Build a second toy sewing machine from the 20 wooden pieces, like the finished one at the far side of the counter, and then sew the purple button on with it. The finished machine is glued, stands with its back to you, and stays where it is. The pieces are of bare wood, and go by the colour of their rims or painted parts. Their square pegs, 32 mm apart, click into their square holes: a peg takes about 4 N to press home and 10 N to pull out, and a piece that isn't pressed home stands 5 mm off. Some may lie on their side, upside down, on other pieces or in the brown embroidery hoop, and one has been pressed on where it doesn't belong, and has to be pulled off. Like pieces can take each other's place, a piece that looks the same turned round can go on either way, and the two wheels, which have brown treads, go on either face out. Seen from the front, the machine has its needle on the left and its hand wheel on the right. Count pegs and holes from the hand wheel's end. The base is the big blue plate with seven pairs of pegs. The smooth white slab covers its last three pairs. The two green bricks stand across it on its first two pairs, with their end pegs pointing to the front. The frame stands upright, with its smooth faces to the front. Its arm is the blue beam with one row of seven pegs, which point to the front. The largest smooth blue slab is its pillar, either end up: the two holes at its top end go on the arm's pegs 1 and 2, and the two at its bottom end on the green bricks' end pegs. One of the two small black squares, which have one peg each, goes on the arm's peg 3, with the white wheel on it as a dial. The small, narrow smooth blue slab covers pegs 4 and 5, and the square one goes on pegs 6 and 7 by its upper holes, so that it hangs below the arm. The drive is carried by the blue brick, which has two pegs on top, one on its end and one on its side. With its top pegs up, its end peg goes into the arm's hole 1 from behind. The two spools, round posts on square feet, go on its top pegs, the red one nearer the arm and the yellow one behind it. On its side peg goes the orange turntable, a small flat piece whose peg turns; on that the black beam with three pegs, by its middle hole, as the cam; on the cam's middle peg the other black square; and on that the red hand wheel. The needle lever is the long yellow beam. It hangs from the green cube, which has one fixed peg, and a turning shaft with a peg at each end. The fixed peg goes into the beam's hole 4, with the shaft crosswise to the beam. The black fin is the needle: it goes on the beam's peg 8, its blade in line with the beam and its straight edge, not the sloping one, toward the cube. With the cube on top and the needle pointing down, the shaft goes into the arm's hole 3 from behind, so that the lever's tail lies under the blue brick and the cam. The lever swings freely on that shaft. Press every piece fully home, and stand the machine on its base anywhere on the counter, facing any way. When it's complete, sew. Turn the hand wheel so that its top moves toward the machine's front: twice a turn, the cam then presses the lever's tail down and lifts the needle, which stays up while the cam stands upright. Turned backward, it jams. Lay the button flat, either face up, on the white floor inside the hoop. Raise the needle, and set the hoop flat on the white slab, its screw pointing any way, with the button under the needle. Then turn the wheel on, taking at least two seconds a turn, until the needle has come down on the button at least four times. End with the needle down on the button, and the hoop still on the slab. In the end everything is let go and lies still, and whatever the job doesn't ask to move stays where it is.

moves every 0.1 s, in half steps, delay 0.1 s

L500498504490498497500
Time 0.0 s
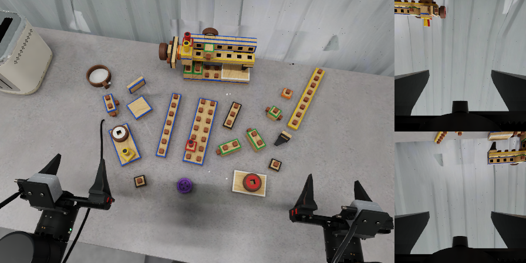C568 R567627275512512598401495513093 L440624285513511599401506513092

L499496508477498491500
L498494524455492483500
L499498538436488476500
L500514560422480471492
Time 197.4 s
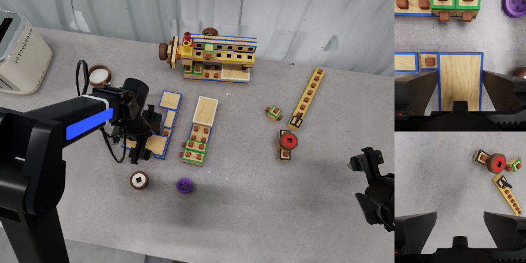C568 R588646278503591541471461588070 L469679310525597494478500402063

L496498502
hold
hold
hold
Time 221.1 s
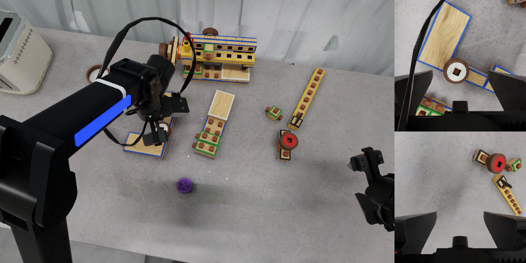C568 R588646278503591541471461588070 L463664319491599507482492598081

L435576464484572503500
L472566478490544499500
L493552490496524496500
L508524495500510494500
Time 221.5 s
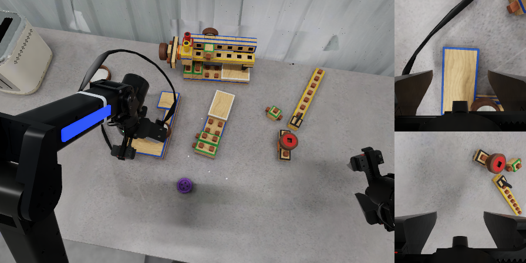C568 R588646278503591541471461588070 L450677314488599502518501598081

L510510495498506494500
L512500493496504496500
L511500491496504496500
L509500487496504496500
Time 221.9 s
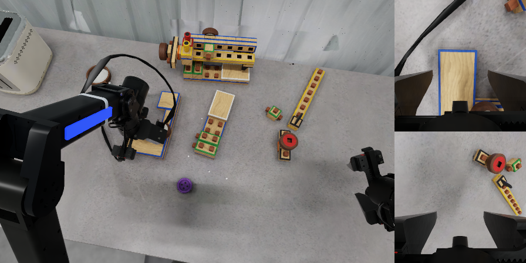C568 R588646278503591541471461588070 L450679315489599503520499598081

L509500487496504496500
L509498491496502496500
L510498495
L506498498
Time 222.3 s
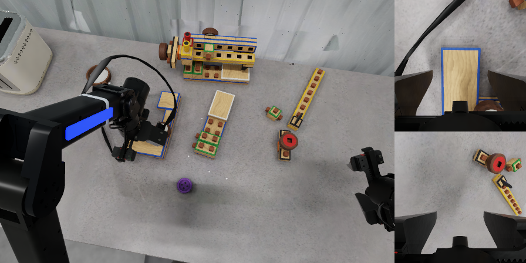C568 R588646278503591541471461588070 L451679314489599501521501598081

hold
hold
hold
L498512500
L496526500
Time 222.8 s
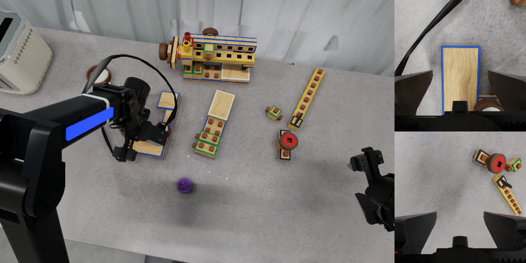C568 R588646278503591541471461588070 L452679314490600501521501598081

L494538502
L492544503
L494534504
L494524504
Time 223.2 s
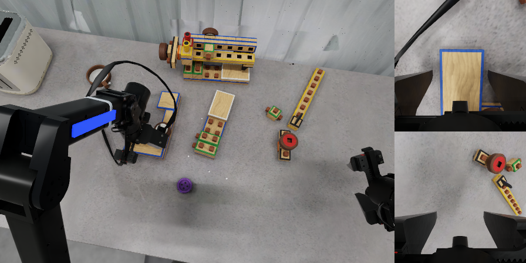C568 R588646278503591541471461588070 L451685313490600501521501598081

L496514504502500500460
L496510502500500500460
L498506500500500500460
L498506500500500500460
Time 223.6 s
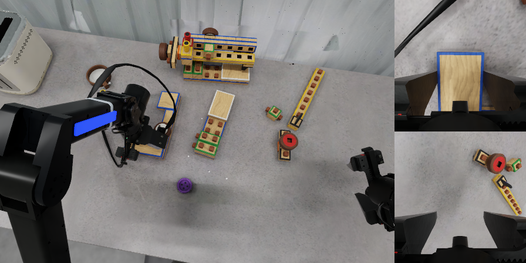C568 R588646278503591541471461588070 L450687314490600502521501598063

L498506500500500500460
L498506500500500500460
L498506500
L498504500
L498504498
L498504500
L498504500
L498504500
L498504500
L498504500
R491500515502486498500 L500482502
R484500527504474498500 L502462504502500500490
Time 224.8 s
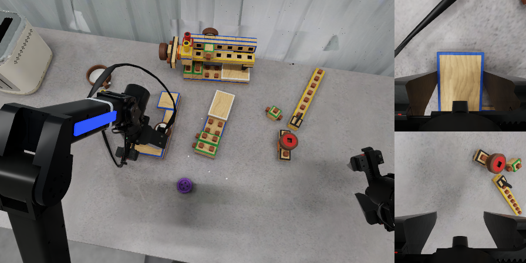C568 R588646278503591541470461587070 L450687314491600501521501598063

R462508555512442495500 L532442494484510477490
R443514576520418493500 L561428490467520456490
R422524587527398490500 L593444480453526427490
R412528590533390488500 L606468463444528412490
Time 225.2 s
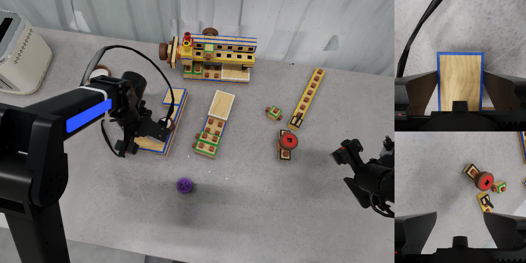C568 R581649288489588546440457568070 L457678314507599490528508596063

R401534583541388485500 L610478465447520399490
R395534575547390485500 L613468482457508393490
R388538564553392486500 L607464513471492388490
R383540554555392488500 L598466532477480389490
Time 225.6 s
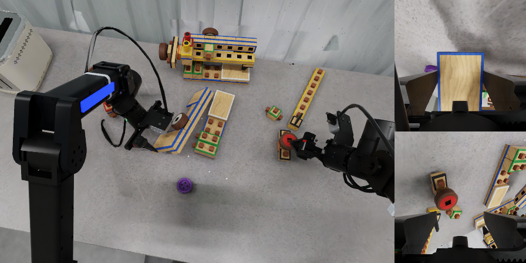C568 R563656302463579548411455505070 L475677311557572461544513589063

R378544540562396492500 L582484535484474409490
R372546529566398494500 L572498529489472427490
R371550513568404498500 L557492516495482458490
R370552501570408501500 L545484507501492478490
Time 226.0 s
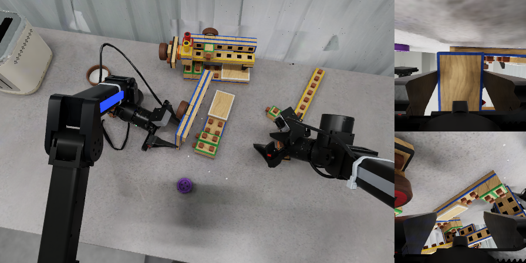C568 R541666309437566541428470438070 L488679316589531466535503594063

R391548491560426504500 L528476504501496490490
R409542486548442505500 L514474507500496494490
R437528492530466504500 L507476510500496494490
R458520497516482505500 L507476510500496494490
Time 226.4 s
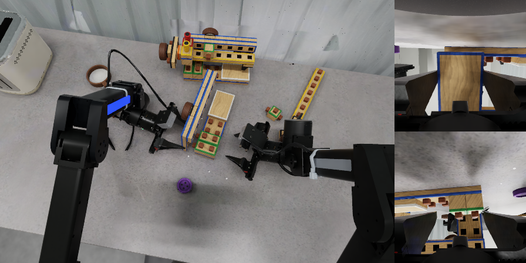C568 R522676308421554530462496408070 L492680315590528467534502594063

R478508499506494506500 L505478508500496494490
R490502495500496504500 L505478508500496494490
R493500492 L505482508
R493500490 L502490504
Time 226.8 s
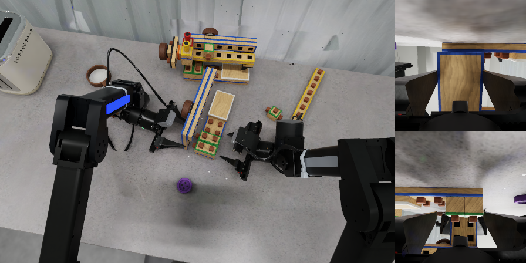C568 R519678309420552530466502406070 L493677316591526469532501595063

R495500490 L502494500
R495502490 L500496500
R495500492
R498502494
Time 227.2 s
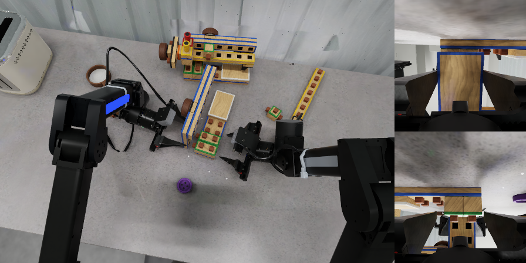C568 R518678308419551529466501406070 L493677316592525469532501595063

R498502494
R498502496
hold
hold
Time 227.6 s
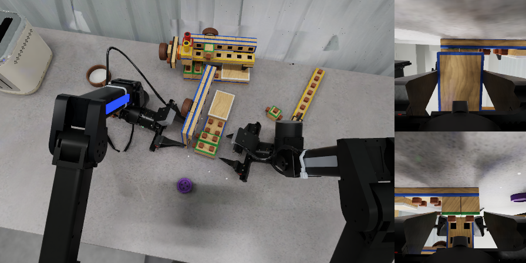C568 R518678307419551528467500406070 L493677316592525469532501595063

hold
R490506505
R479512509
R471518512
R471520516
R479516515
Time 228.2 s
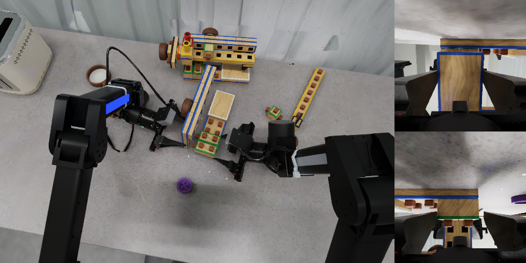C568 R513680308418550527469500405070 L493677316592525469532501595063

R487512513
R497506510502504498460
R501504508502504498460
R502502506500504498460
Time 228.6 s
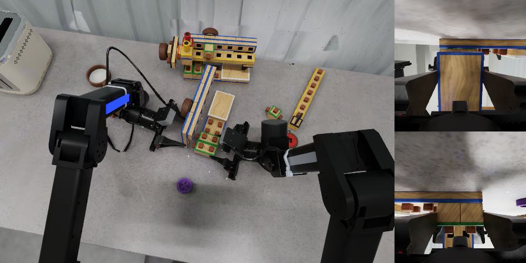C568 R511682309418550528468500405063 L493677316592525469532501595063

R502502506500504498460
R502502504500502498460
R502502504
R502502504
R502502504
R502502504
R502502504
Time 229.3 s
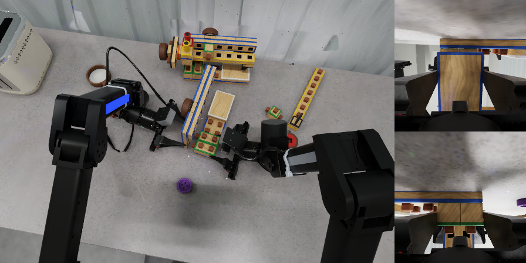C568 R511682309418550528468500405063 L493677316592525469532501595063

R502502502
R502502502
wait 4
L504504498500502500490
L506508498500504500490
L510510495
L511510489
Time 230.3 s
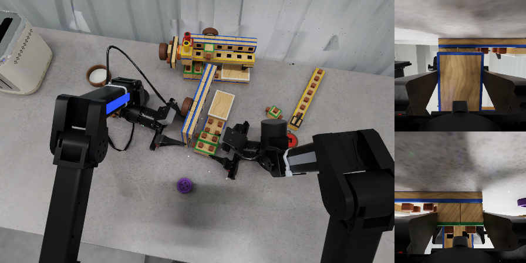C568 R511682310418550528467500405063 L493677317592525469532500595063

L509506491
L508504495
L506500498
L506500498
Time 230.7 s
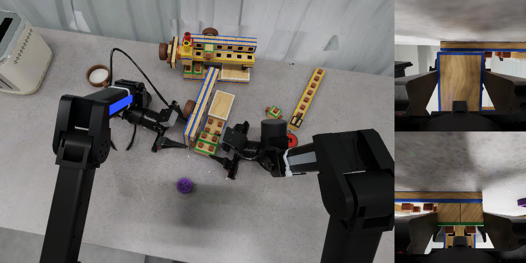C568 R511682310418550528467500405063 L495678316591525468533501594063

L506498500
L506498500
L504498500
L506498500
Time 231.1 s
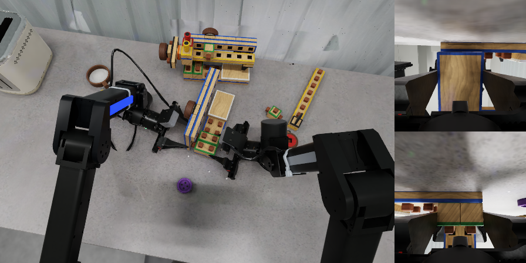C568 R511682310418550528467500405063 L495678315591525468533501594063

L504498500
L504498498
hold
hold
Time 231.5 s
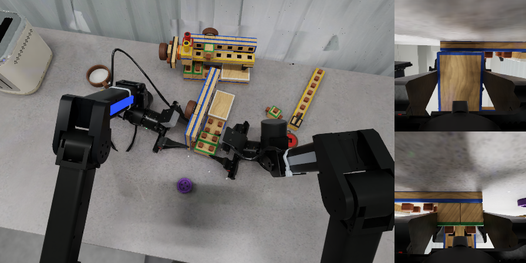C568 R511682310418550528467500405063 L495678315591525468533501594063

hold
L502500500
hold
L504502500
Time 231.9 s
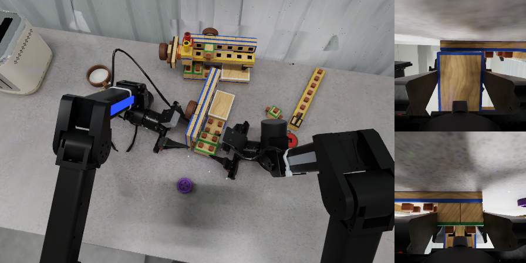C568 R511682310418550528467500405063 L496678315591525468533501594063

L506502498
L510500497
L508502497
L504502500
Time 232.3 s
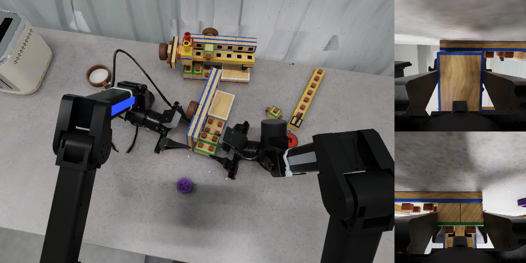C568 R511682310418550528467500405063 L497678315591525468533501594063

L504502500
L504502498
L504500498
L504502500
L504502500
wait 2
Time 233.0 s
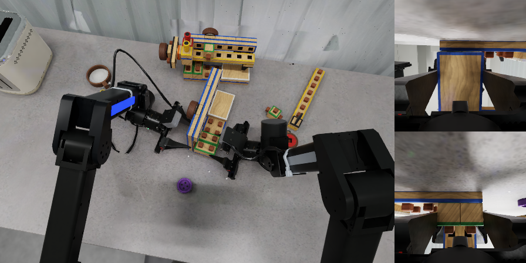C568 R511682310418550528467500405063 L497678315591525468533501594063

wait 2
R492498497502498502490 L514496493500504496490
R484496495502496502490 L525492486498504494490
R475494492502492504490 L533490480495506492490
R469492488502488504490 L540486475493506490490
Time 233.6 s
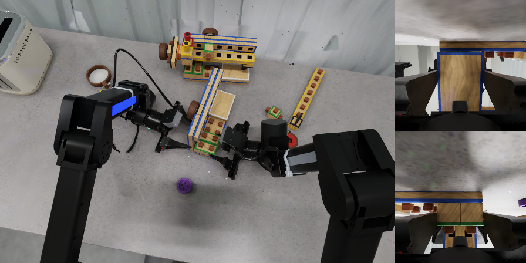C568 R511682310419550529467500406063 L497678315591525467534501594063

R461490487504486506490 L548482471493506488490
R453486483505484508490 L552480466491506487490
R455486483505484508490 L552480468491506489490
R455488485505484508490 L550480469491508489490
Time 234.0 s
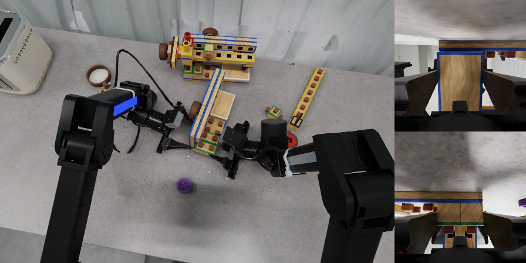C568 R511682310419551529467500406063 L498677315591525467534500594063

R455486485505484508490 L550480469491508489490
R457488483505484508490 L550480469491508489490
R455488483505484508490 L550480469491506489490
R455486483505484508490 L550480469491506489490
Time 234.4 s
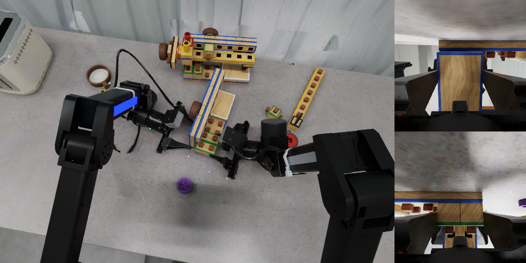C568 R511682310419551529467500406063 L498677315591525467534500594063

R457486485505484508490 L550480469491508489490
R455488483505484508490 L550480469491508489490
R455486483505484508490 L550480469491508489490
R457486483505484508490 L550480469491506489490
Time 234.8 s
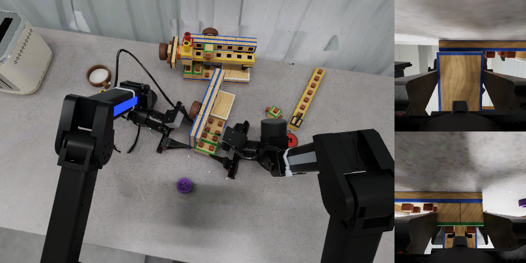C568 R511682310419551528467500406063 L498677315591525467534500594063

R457488483505484508490 L550480469491506489490
R455488483505484508490 L550480469491508489490
R455486483505484508490 L550480469491508489490
R457486483505484508490 L550480469491508489490
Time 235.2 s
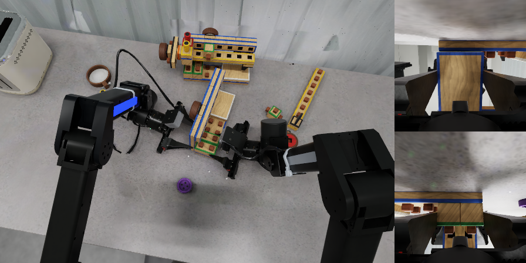C568 R511682310419551528467500406063 L498677315591525467534500594063

R457486483505484508490 L550480469491506489490
R455486483505484508490 L550480469491506489490
R455486483505484508490 L550480469491508489490
R455486483505484508490 L550480469491508487490
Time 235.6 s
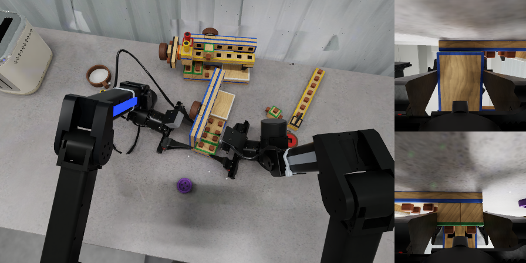C568 R511682310419551528467500406063 L498677315591525467534500594063

R457486483505484508490 L550480469491508487490
R457486483505484510490 L548480469491506487490
R455486483505484510490 L548480469491506489490
R455486483505484510490 L550480469491506489490
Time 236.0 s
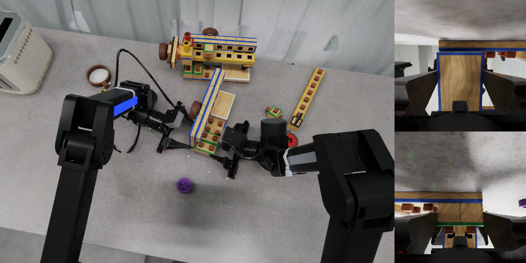C568 R511682310419551529467500406063 L498677315591525467534500594063

R455486483505484510490 L548480469491506489490
R455486483505484510490 L548480469491508489490
R455486483505484510490 L548482469491508489490
R455486483505484510490 L550480469491508489490
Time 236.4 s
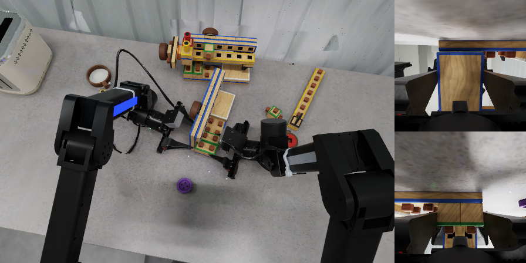C568 R511682310419551529467500406063 L498677315591525467534500594063

R455486483505484510490 L548480469491506489490
R457486483505484510490 L548480469491506489490
R484492493502494506490 L517494487496502494490
R510498503500502502490 L486506507500498502490
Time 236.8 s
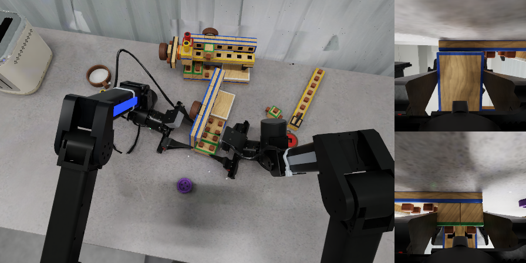C568 R511682310419551529467500406063 L498677315591525467534500594063

R506498504500502502514 L488504505500498502519
R502498500500500502507 L492504503498500500519
R516488493500498502506 L478502505498500502517
R523470484501494508500 L460504505496500506500
